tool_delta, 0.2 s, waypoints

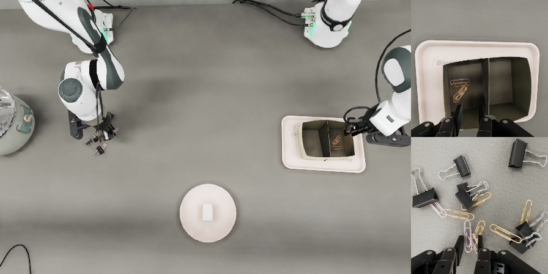R -426 1016 393, -3 100 1, -26 -2 96, 23. L 458 894 329, -21 98 1, -98 -21 4, 27. Camera 1035, -4 94 34, 100 4 0

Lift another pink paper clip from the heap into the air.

R497496503503498499499 L500500500500500500499
